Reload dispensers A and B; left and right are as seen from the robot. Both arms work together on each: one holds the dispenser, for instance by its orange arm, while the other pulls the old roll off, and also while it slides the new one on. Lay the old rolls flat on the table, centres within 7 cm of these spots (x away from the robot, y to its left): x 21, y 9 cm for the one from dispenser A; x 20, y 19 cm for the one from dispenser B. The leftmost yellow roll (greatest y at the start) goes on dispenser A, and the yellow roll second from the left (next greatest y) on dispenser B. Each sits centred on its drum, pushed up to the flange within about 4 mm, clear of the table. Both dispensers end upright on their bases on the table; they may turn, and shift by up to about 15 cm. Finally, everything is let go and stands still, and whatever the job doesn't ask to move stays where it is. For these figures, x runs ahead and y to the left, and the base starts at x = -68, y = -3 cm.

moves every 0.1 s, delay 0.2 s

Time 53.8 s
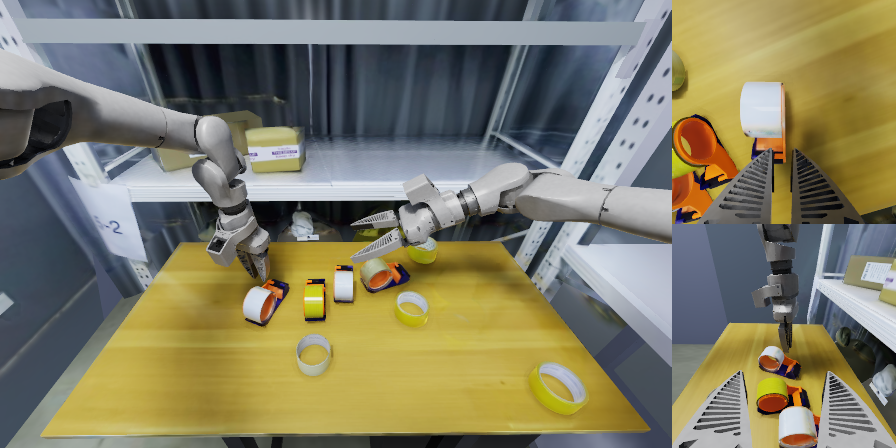C535 R510602376411546506505497600104e617550291 L449640384504599513406500534023e428504314 E500536

L500514504
L502514503
L503514503
L501513504
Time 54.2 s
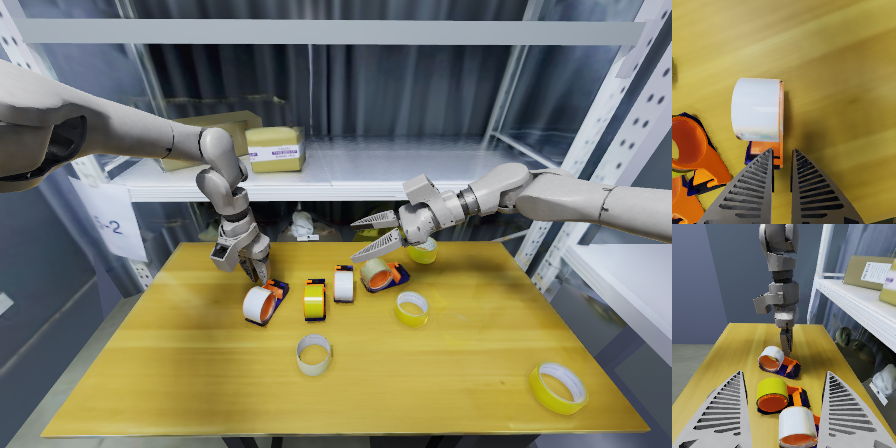C535 R510602376411546506505497600104e617550291 L448645384504599512405500532023e429508315 E500536

L501513504
L501512504
L502509503
L501506503
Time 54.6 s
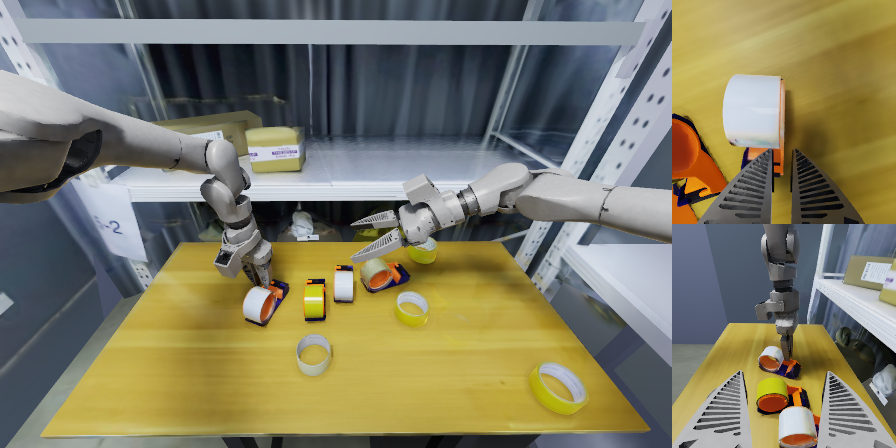C535 R510602376411546506505497600104e617550291 L448650385504599512405500532023e431511316 E500536

L501503503501500500477
L501500503501499500477
L501499502501499500495
L501500502
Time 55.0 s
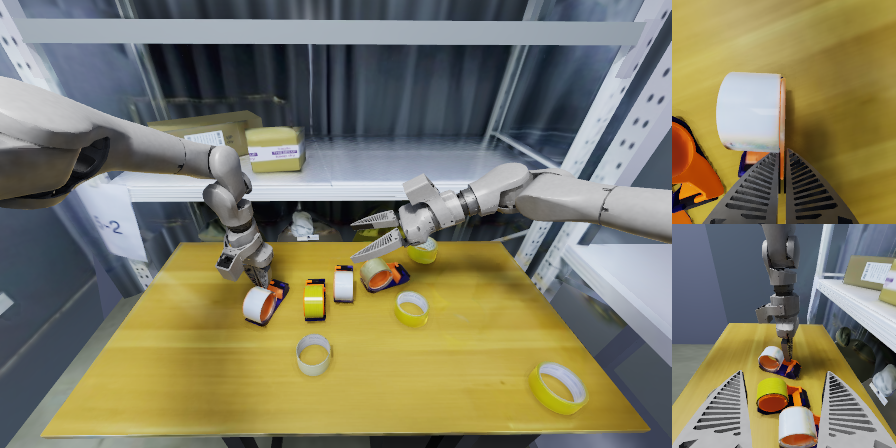C535 R510602376411546506505497600104e617550291 L448652386503599513405499532004e431513317 E500536

L501499502
L502499502
L502492502500500497497
L503485502500499496497
L504477502500496490497
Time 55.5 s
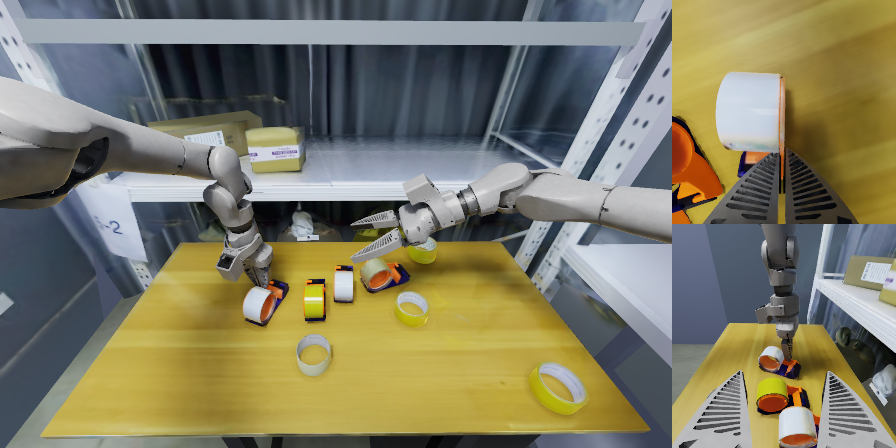C535 R510602376411546506505497600104e617550291 L449651385505599512405501531004e430512316 E500536

L508473501500495484497
L506471502500494482497
L506471502500493482497
L505471503500493482497
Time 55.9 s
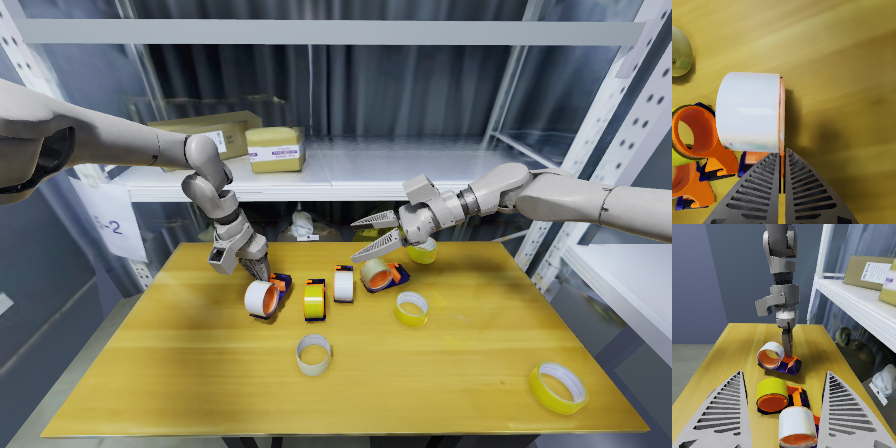C535 R510602376411546506505497600104e617550292 L452643385523597512405519526004e423510313 E500536

L504471503499493482497
L505474503499494483497
L506477502500494483497
L507483500500494484497
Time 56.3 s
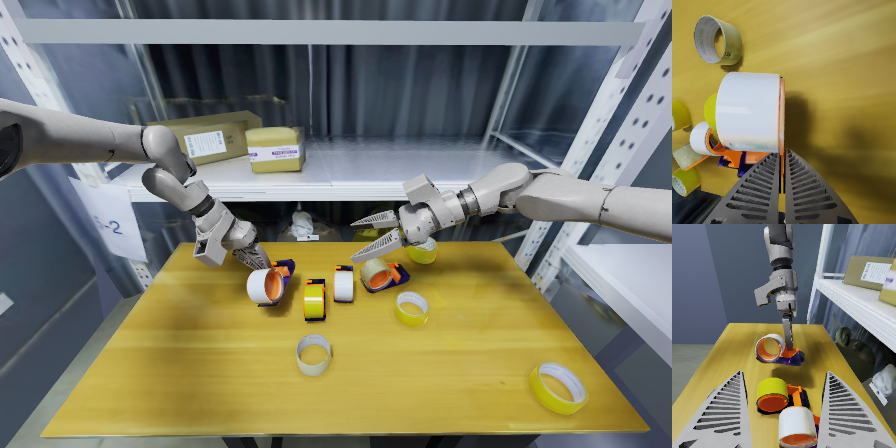C535 R510602376411546506505497600104e617550292 L455631386546588514412543517004e415510309 E500536

L508487501499494486497
L510491502500495487497
L511495501500496489497
L508498502500497492497
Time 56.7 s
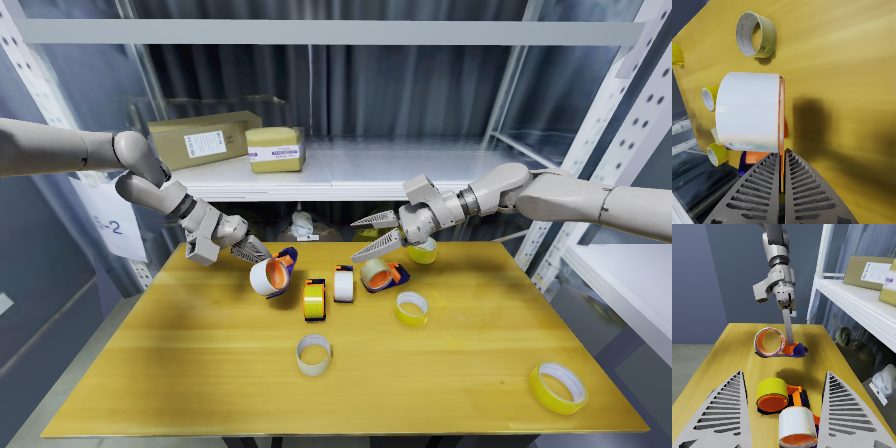C535 R510602376411546506505497600104e617550292 L458626385562577517421561511004e411512307 E500536

L508497502500498493497
L509497502500497493497
L509497502500497492497
L506498502500498495497
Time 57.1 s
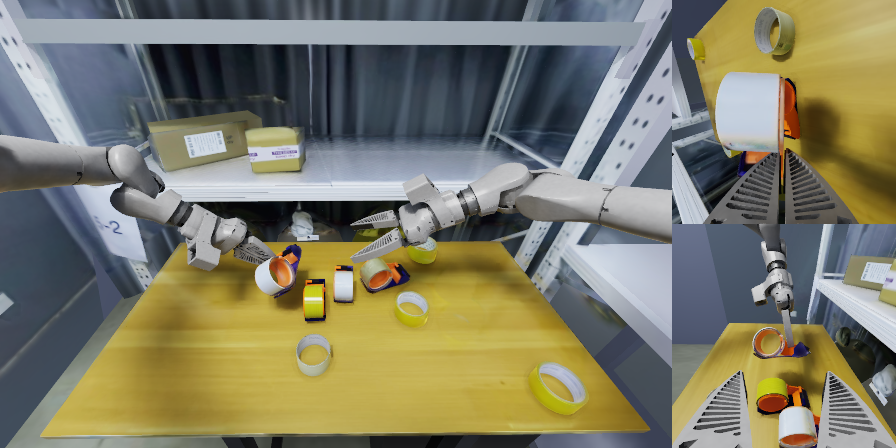C535 R510602376411546506505497600104e617550292 L462626385569570518428569507004e409516307 E500536

L505499503500498496497
L506497503501498495497
L506497502501498494497
L507497502500498494497
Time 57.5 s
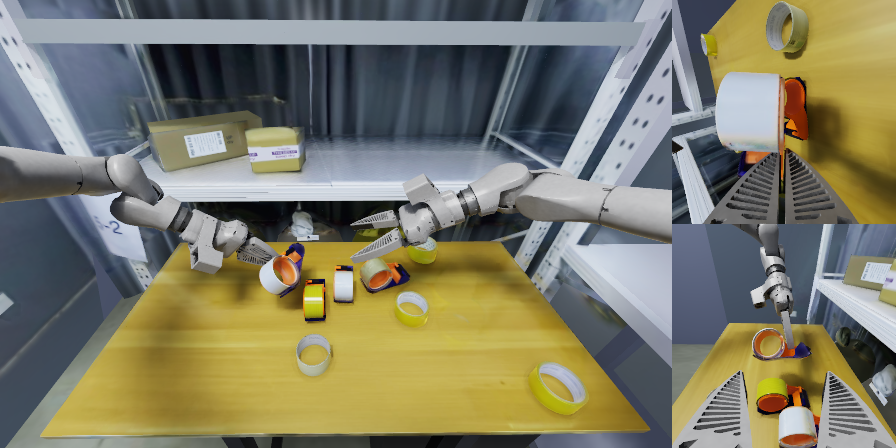C535 R510602376411546506505497600104e617550292 L464626384573566520432573505004e408518306 E500536

L506497502500498495497
L505498502501499496497
L505497503501499496497
L505498502500499497497
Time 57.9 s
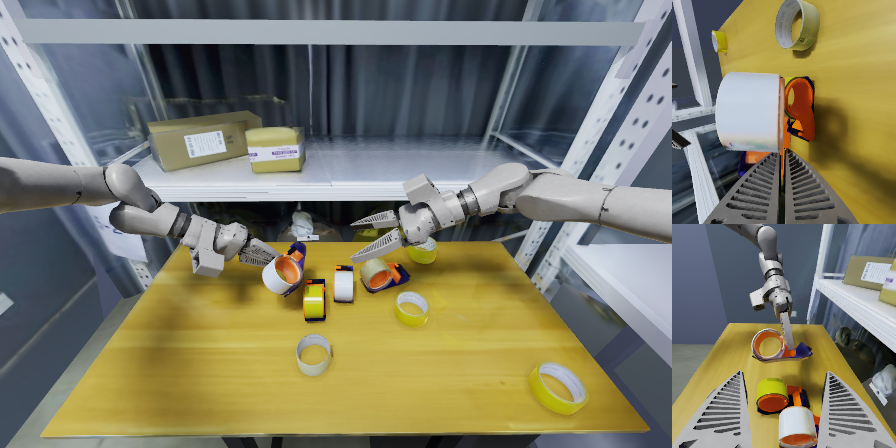C535 R510602376411546506505497600104e617550292 L466625384577561521437578504004e408521306 E500536

L504498503500499497497
L505496503501499497497
L504497502501499497497
L504497502500499497497
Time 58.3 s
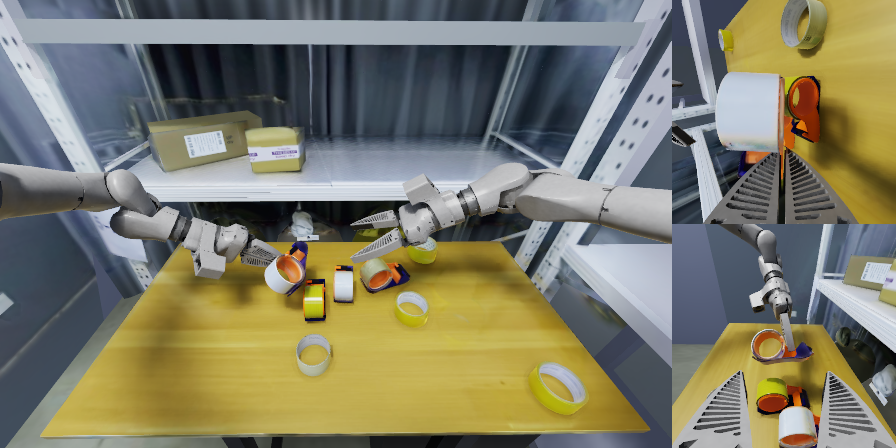C535 R510602376411546506505497600104e617550292 L467625384579558521440580503004e408522306 E500536

L504498502500499497497
L504497502500499497497
L503497502
L503497503501499498497
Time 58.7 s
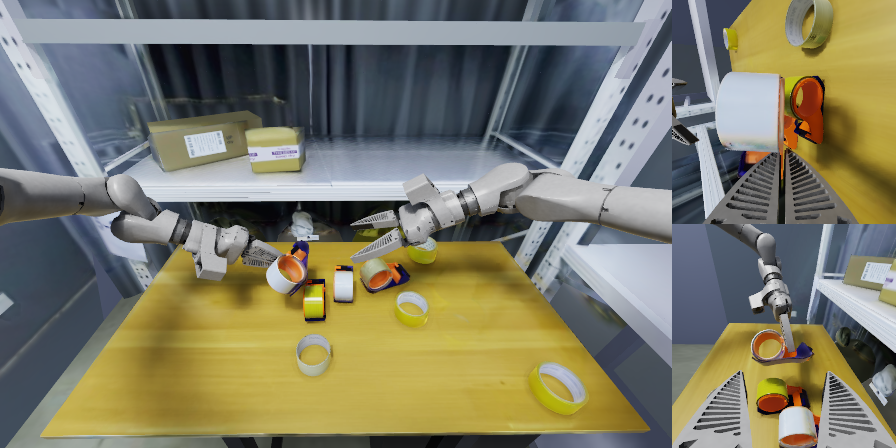C535 R510602376411546506505497600104e617550292 L468625384580556522443582502004e408523306 E500536

L504497503501499498497
L504497502501499497497
L505497502500499497497
L504497502500499497497
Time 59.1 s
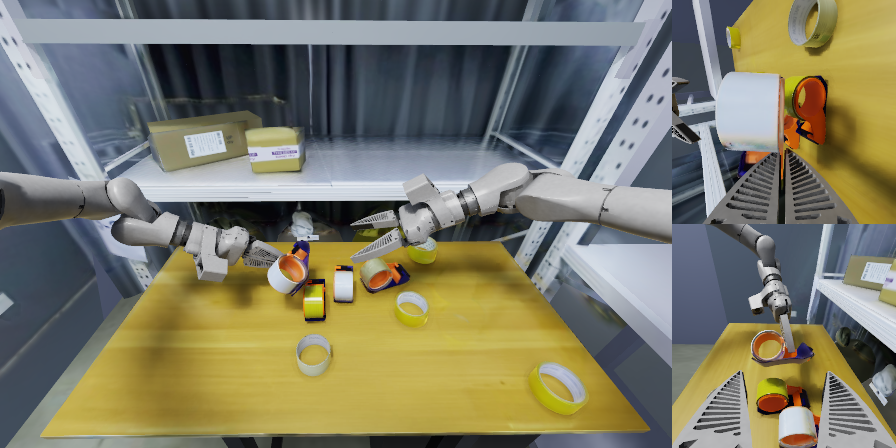C535 R510602376411546506505497600104e617550292 L469625384581554523444583502004e408524306 E500536

L503496503
L502497502
L502497502
L502497502
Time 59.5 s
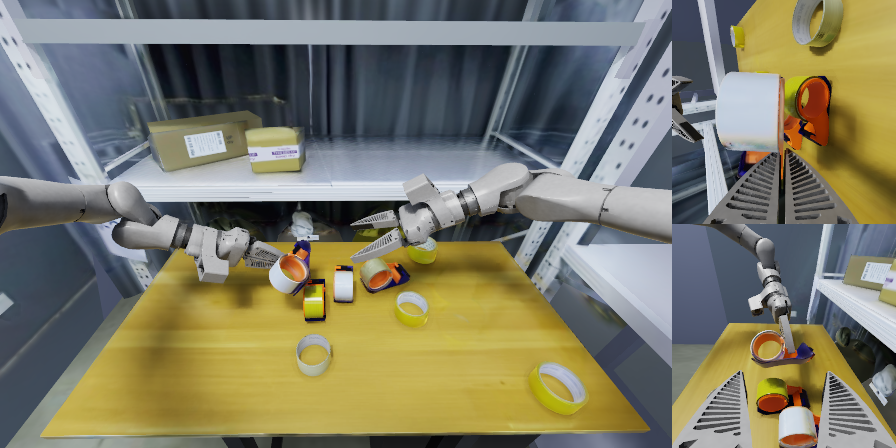C535 R510602376411546506505497600104e617550292 L470625384582552523446584501004e408525306 E500536

L502497502
L501498502
hold
hold
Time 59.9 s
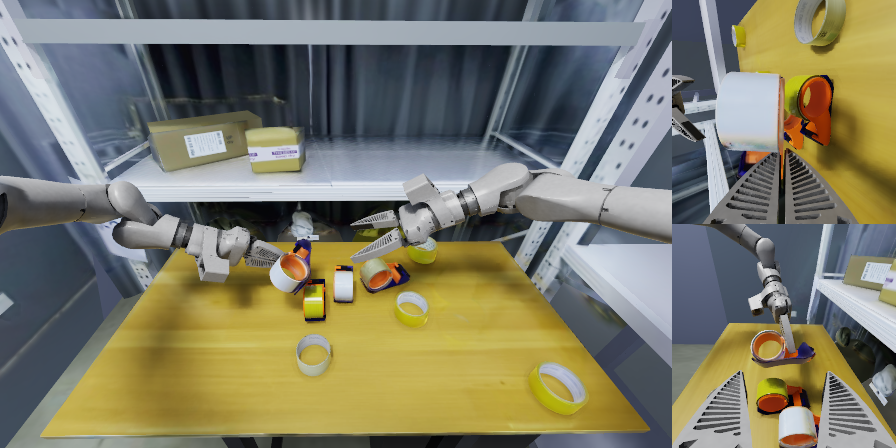C535 R510602376411546506505497600104e617550292 L470624384582552523447585501004e408525306 E500536

hold
R486500499e496498505
R455501496499499500500e487492517
R425505487498497498500e476483530
R416508481499496495500e469474536
R431512479500496493500e470471532
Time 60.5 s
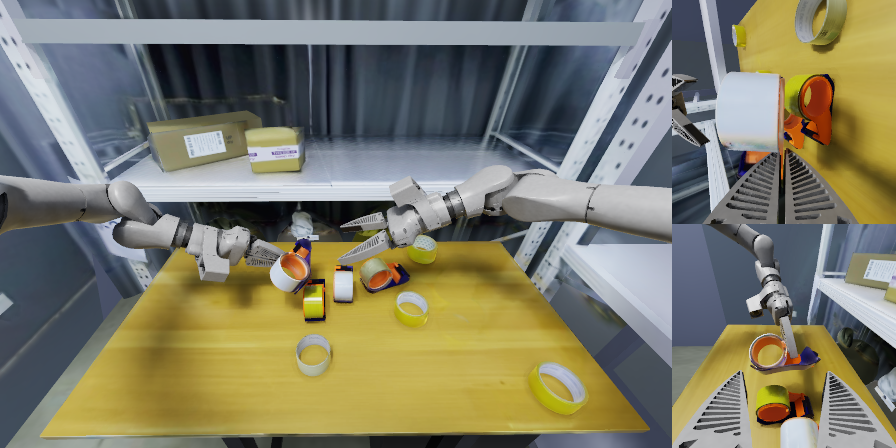C535 R495605375412547505505499600104e613547297 L470624385582552523447585501004e408525306 E500536

R458510485501497493500e479478521
R482503494501499497500e490489510
R495501498
hold
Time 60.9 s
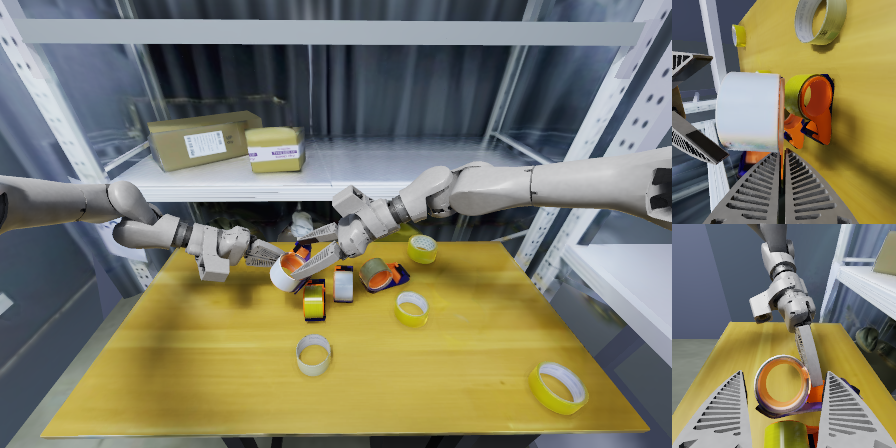C535 R476609369416554502501499600104e605539305 L470624385582552524447585501004e408525306 E500536

hold
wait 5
R499502500
R498503500500499499500
R496507501501499499500
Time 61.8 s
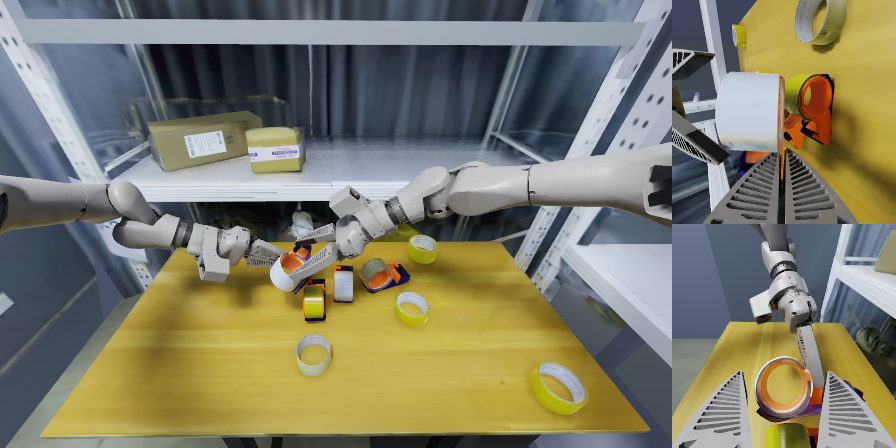C535 R476609369416553502502499600104e604539306 L470624385582552524447585501004e408525306 E500536

R495511501
R495514501
R495515500
R495514499
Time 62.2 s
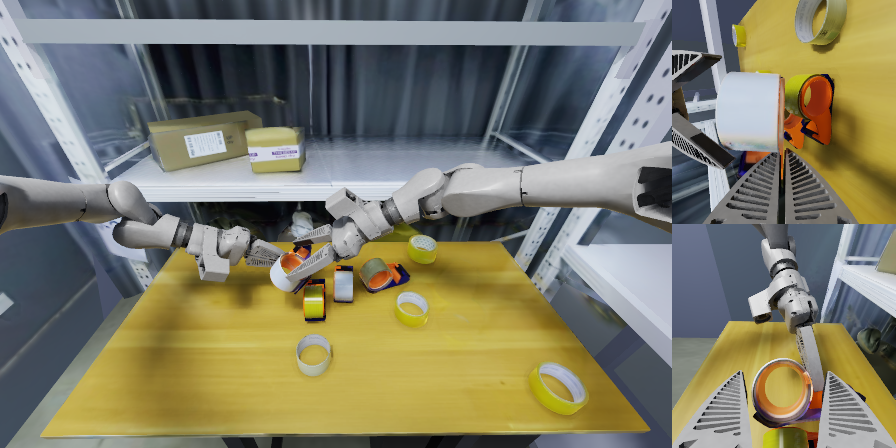C535 R473611370416554502501498600104e603540307 L470624385582552524447585501004e408525306 E500536

R496513499
R497511500
R498509500
R500506499501499500460
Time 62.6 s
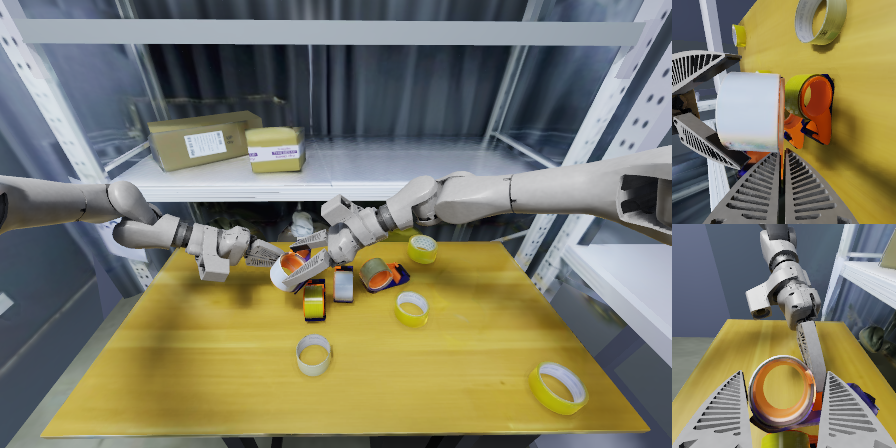C535 R471615370416554502501498600104e601542308 L470624385582552524447585501004e408525306 E500536

R501504499501499500460
R502503500500500499474
R502503499500500499476
R502504499500500499476
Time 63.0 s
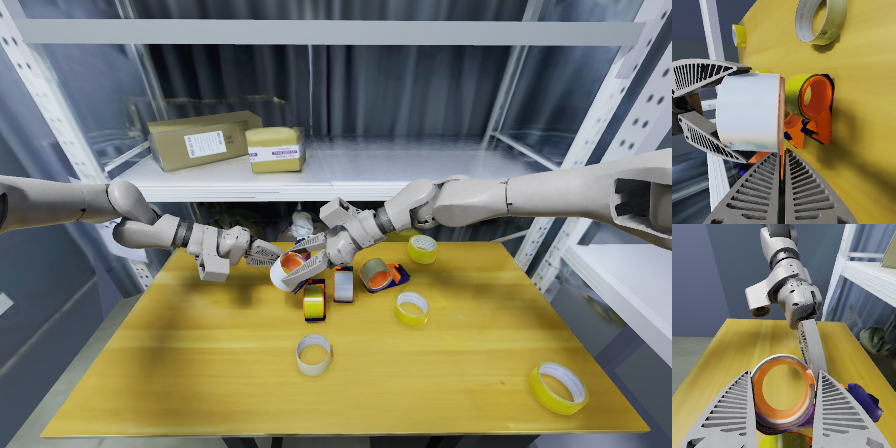C535 R471616370415553502501498600085e600543308 L470624385582552524447585501004e408525306 E500536

R501503499500499499476
R507494499
R512485499
R516477499
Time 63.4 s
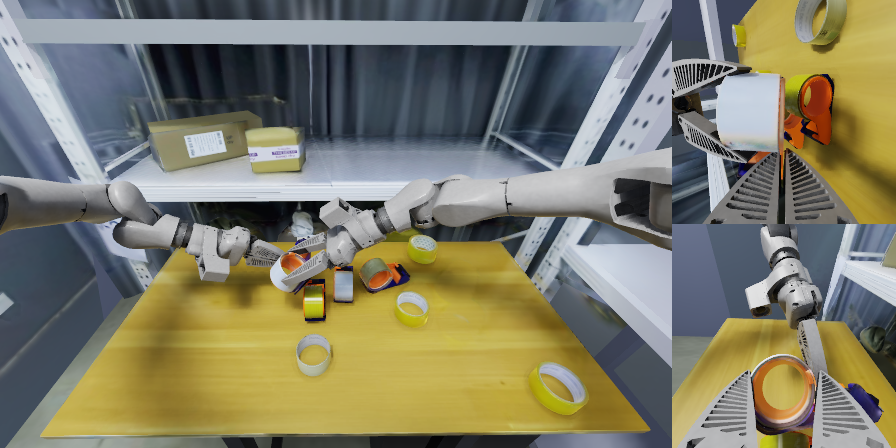C535 R471615370416554501500498600085e601542308 L470624385583551523447585501004e408525306 E500536

R517473499 L497503499
R514479501499500506490 L497502500
R511487501499500513490 L498502500
R511497502498500517490
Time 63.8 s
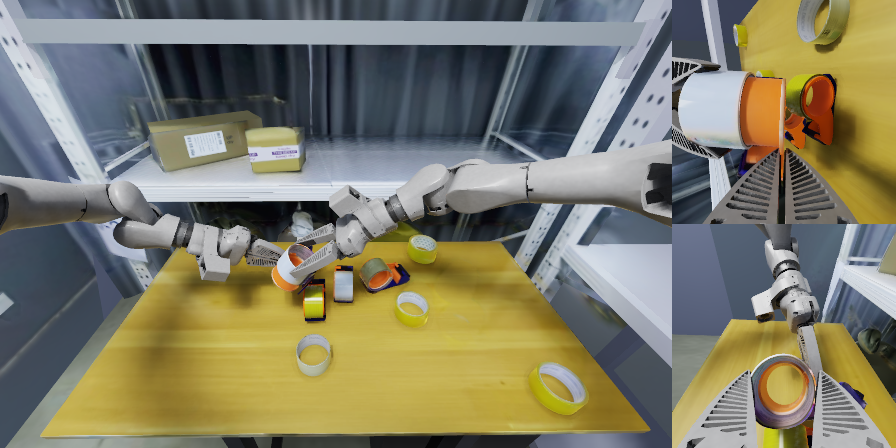C535 R477607369415552500499498600085e605541305 L470624385583551524447585501004e408525306 E500536

R512502502497499519490
R511505502498500514490
R510507501499500508490
R508495501499500504490
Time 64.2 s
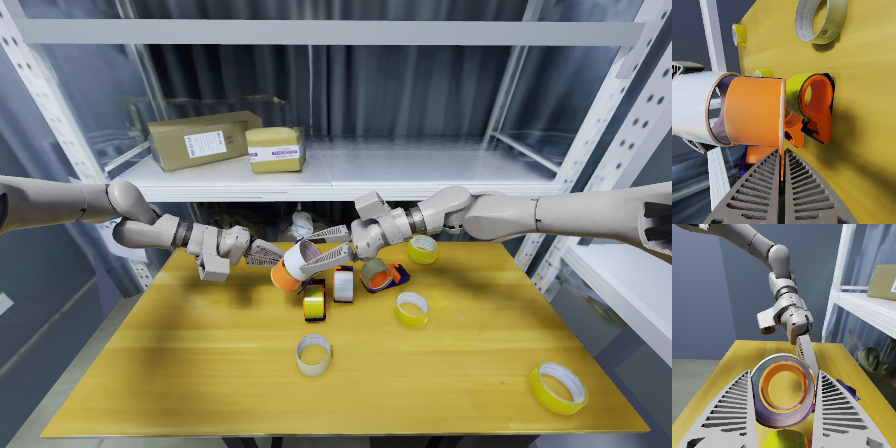C535 R482607369405533498498499600085e607550301 L470624385582551524447585501004e408525306 E500536

R507487502
R499477494500501497490
R491470488501501492490
R483468480501500486490
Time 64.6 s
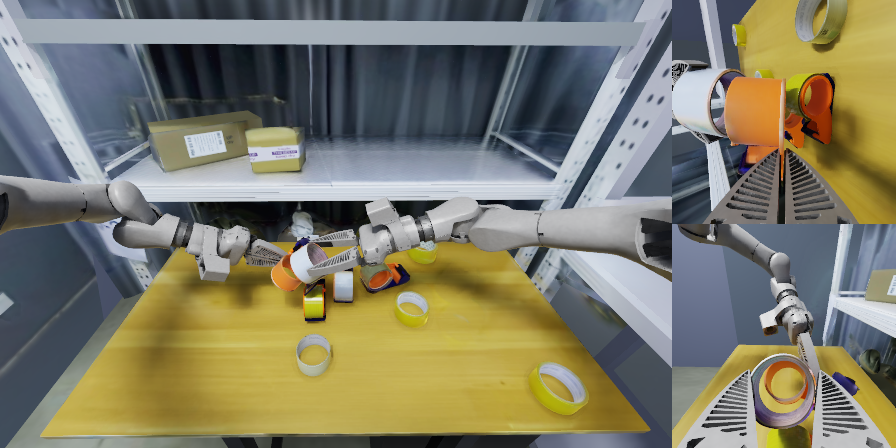C535 R484605368405531498498501600085e608549300 L470624385582551524447585501004e408525306 E500536

R477468476501500484490
R473467473502500483490
R473468473501500483490
R472468472501499483490
